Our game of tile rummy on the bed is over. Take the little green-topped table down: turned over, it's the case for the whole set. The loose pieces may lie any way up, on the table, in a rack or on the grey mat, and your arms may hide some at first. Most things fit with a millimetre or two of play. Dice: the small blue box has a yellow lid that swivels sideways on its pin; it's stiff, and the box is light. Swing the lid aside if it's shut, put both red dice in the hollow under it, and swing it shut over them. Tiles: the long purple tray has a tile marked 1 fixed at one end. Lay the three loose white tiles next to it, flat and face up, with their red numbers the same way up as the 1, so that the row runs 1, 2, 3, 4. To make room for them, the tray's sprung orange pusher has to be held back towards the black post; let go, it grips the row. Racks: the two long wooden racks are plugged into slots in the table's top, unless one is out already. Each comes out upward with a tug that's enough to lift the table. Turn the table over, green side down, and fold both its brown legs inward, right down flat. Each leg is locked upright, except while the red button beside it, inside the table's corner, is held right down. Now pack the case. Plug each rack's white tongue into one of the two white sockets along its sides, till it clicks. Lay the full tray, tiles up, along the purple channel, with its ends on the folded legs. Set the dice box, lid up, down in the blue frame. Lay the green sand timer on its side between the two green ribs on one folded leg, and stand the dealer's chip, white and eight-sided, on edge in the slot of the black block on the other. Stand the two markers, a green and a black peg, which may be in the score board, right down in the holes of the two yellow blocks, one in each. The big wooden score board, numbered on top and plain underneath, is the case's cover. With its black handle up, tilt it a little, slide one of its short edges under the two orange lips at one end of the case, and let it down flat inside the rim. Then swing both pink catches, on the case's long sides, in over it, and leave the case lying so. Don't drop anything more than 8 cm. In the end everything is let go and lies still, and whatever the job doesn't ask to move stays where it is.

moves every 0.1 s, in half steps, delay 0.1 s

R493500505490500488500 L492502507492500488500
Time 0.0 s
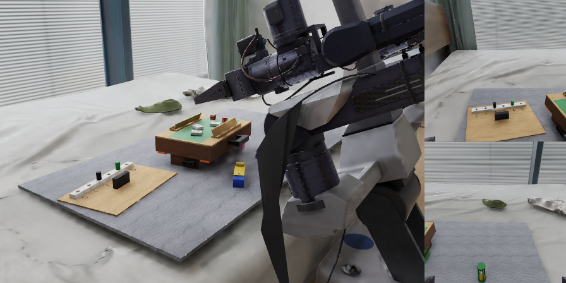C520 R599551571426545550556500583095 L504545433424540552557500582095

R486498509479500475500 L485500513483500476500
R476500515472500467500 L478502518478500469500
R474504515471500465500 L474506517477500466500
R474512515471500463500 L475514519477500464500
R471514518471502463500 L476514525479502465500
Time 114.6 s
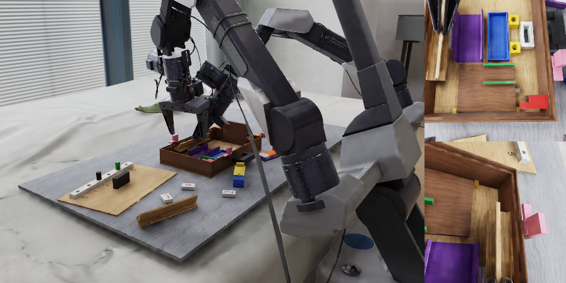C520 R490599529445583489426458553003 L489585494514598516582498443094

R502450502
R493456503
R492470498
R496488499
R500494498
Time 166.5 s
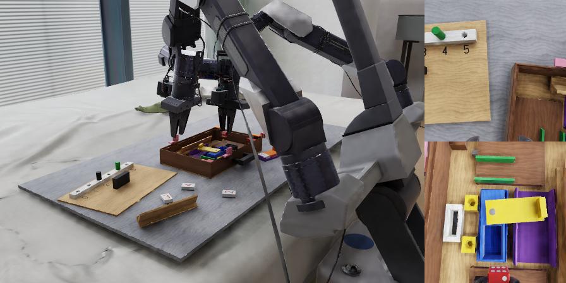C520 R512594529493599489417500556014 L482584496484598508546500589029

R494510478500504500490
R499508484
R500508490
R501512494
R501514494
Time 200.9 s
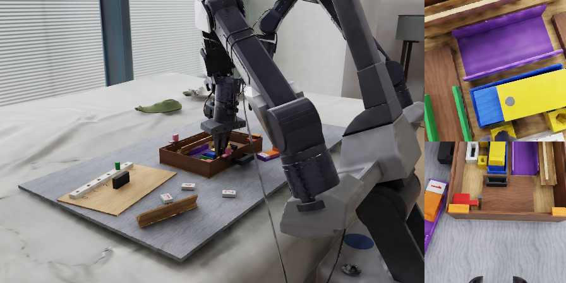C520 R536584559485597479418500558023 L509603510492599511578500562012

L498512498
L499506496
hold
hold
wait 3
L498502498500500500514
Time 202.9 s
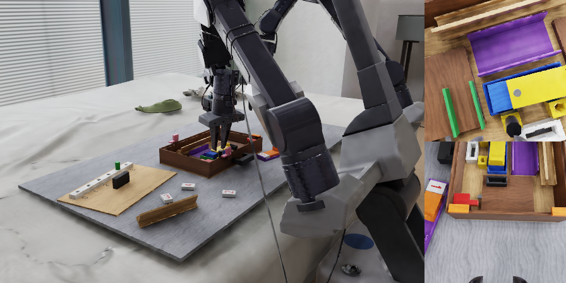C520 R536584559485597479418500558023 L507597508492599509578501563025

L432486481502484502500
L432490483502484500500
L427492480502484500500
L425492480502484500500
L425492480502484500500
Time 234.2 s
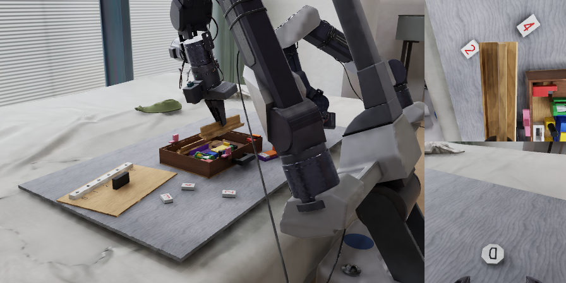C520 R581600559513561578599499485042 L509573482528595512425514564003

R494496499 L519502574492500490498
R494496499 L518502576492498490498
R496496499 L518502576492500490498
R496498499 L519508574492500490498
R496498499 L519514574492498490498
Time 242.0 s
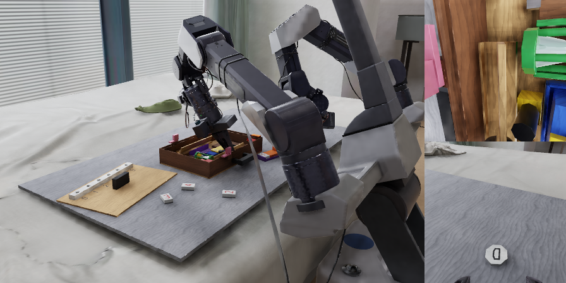C520 R580600559511561578599500486042 L516603513547588499427540555004

R514526560500510500500 L500500500498500500514
R514524560500510500500 L500502498498500500509
R511520545502508502500 L500500498498500500505
R510518529502506500500
R509516516 L494488501
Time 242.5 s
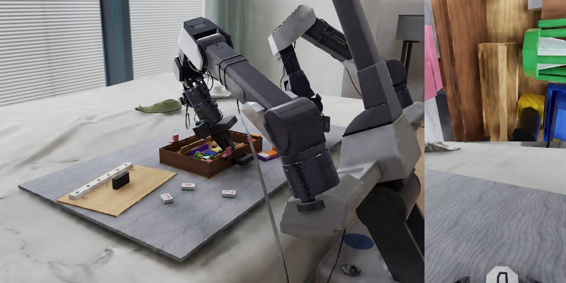C520 R581606570514562578598501482042 L516604513547588497427541555012

R508512510 L489478502
R511508506500500498460 L479460504
R509504504500500498460 L471446504
R507502504501500496473 L478462506
R505502503501500496476 L489484504
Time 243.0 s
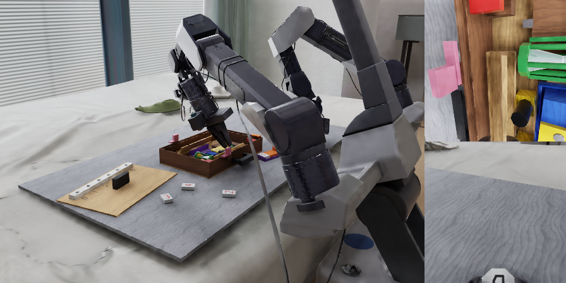C520 R581608571513562577598502482025 L513597513547588496427541555012

R505482503500500498476 L498494500
R505462503500500498476 L500496498
R502440502493502503490 L500496498
R497428497484504509490
R494420499481506512490 L500496500
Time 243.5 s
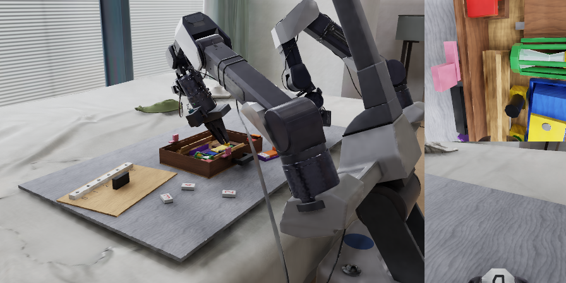C520 R582601571515564576598500481025 L512596513547588497427541555012

R496446501490504510490 L500496500
R481456492483504511490 L500496500
R469456481471506512490 L500494500
R444462474465510519490 L500496500
R433478469467510521490 L500496502
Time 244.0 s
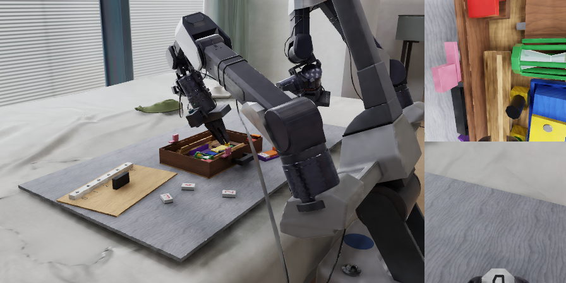C520 R578588568513578561597503476025 L512596513547588497427541555012

R433492467467510519490 L500494500
R436498466466510517490 L500494500
R433498467468510518490 L500494502
R433498469468510518490 L500496502
R433500469468510516490 L500496500
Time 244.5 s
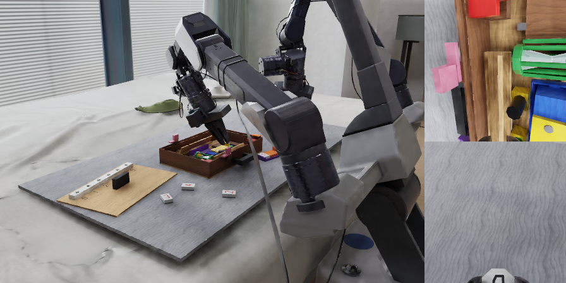C520 R562587558504594533594508467025 L512596513547588497427541555012

R433500469468510516490 L500496500
R431502469468510516490 L500494502
R433504467466510515490 L500494500
R435506468468508514490 L500496500
R437506470468508514490 L500494502
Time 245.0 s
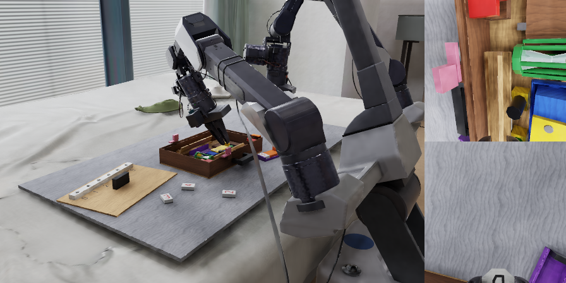C520 R545586548491600503589509456025 L512596513547588497427541554012

R435508468468508514490 L500494502
R435508470468510514490 L500494502
R435508468466510513490 L500494502
R437510470466510513490 L500494502
R439516470468510514490 L500496502
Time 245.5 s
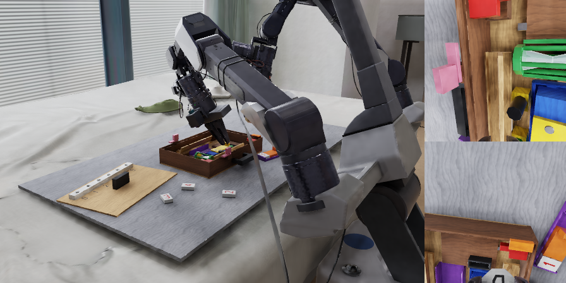C520 R529585539477594474585506448025 L512596513547588497427541554012

R442520473471510512490 L500494502
R467520485482506506490 L500494502
R484534497487504503490 L500494500
R492542498487504503490 L500496500
R498550502489504502490 L500494502
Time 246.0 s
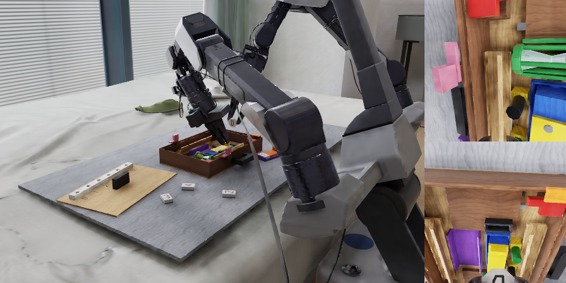C520 R518587533466583457582504442025 L512596513547588497427541555012

R504546499490502500490 L500494500
R504538499492502500490 L500496500
R504532501494502499490 L500494502
R504522501 L500494502
R503522503 L500494502
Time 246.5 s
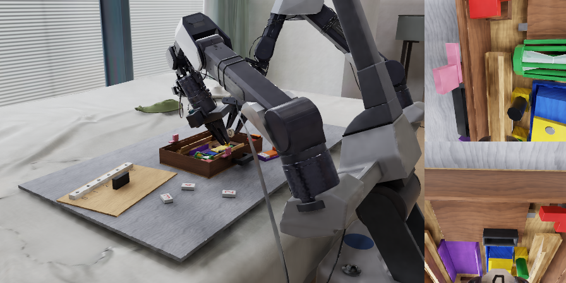C520 R517594533463579451581501441025 L512596513547588497427541554012

R503522503 L500496500
R503524503 L500494502
R505524503 L500494502
R506520501 L500494502
R506514501 L500494500
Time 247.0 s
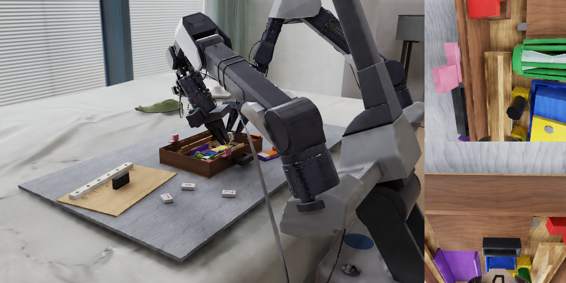C520 R517597533463579451580501441025 L512596513547588497427541555012

R506510501 L500494500
R505508503 L500494502
R505508503 L500496502
R505508503 L500496502
R506508501 L500494502
R505508503 L500494502
R504506501 L500494502
R504506501 L500494502
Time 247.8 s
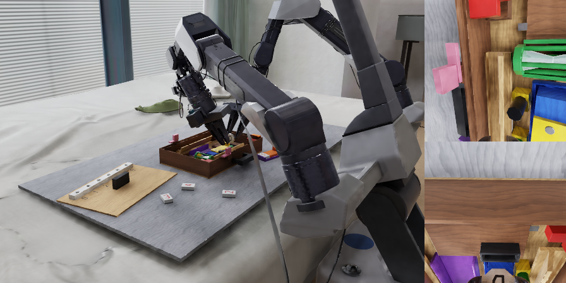C520 R517598533463579451580500441025 L512596513547588497427541554012

R504506501 L500494502
R504506501 L500494502
R502506500 L500494502
R502504500 L500494500
R502504502 L500496500
L500494502
L500494502
L500494502
L500494502
R505504505 L500494502
R510504508 L500494502
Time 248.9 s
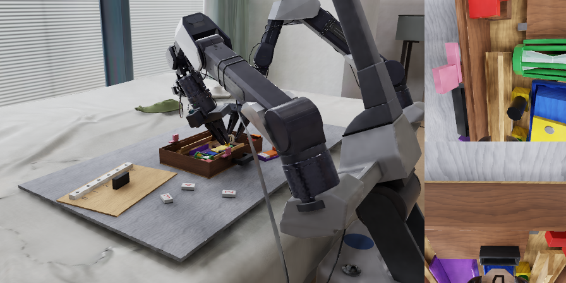C520 R517599533464579451580500440025 L512596513547588497427541554012

R508508508 L500494502
R503510503 L500494502
R498508498 L500494502
R499510494 L500494502
R497506493 L500494502
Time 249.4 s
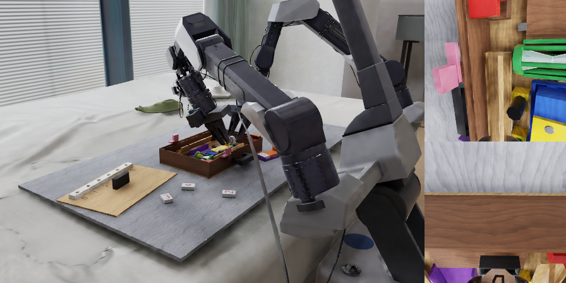C520 R518600534463579451580500440025 L512596513547588497427541555012

R498506491 L500496500
R501510494
R502512498
R504510499
R502504498
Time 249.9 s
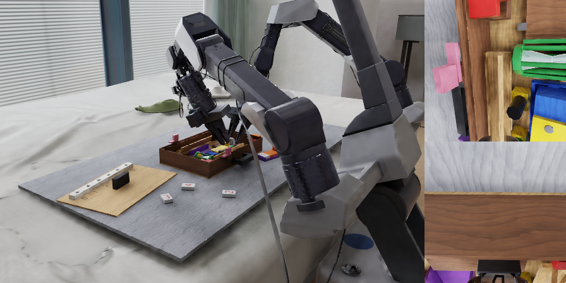C520 R518602533464579451580500440025 L512596513547588497427541555012

hold
hold
R500500498500500500514
R500500498500500500510
R500500500500500500507
hold
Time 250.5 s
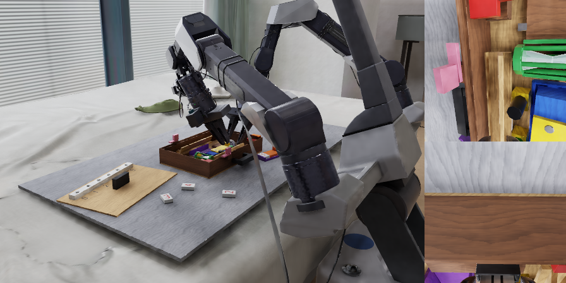C520 R518602533464579451580500441034 L512596513547588497427541554012

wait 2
R502490502
R505480505
R510460512
R510442519
R529436519507506497509
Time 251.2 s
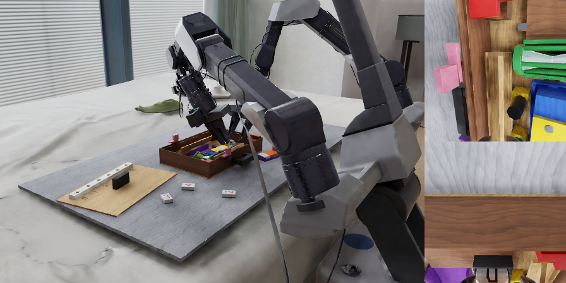C520 R520599534465580451581499441034 L512596513547588497427541555012

R548436513512512492509
R567456504513512488505
R570472497512508490500
R562486499510506492500
R564490499510506492500
